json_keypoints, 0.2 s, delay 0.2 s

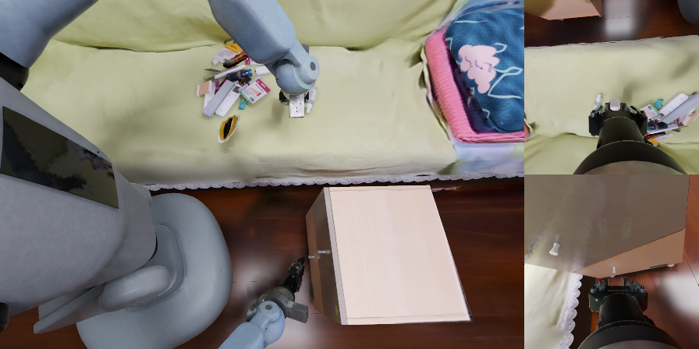R 439 -198 108, 65 36 -67, -27 -72 -64, 40. L 587 298 401, 24 39 -89, -91 40 -8, 30. Camera 276 -199 1082, 14 38 -91, 93 -37 -1
{"right": {"points": [361.5, -240.6, 188.9, 447.5, -176.4, 127.5, 431.3, -219.1, 89.1]}, "left": {"points": [557.5, 251.9, 507.9, 564.0, 308.5, 399.4, 609.8, 288.5, 403.2]}}

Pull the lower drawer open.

{"right": {"points": [358.4, -237.5, 187.6, 443.6, -172.3, 126.0, 427.5, -215.3, 87.5]}, "left": {"points": [559.0, 255.1, 523.5, 578.6, 301.7, 414.2, 596.9, 294.0, 416.1]}}
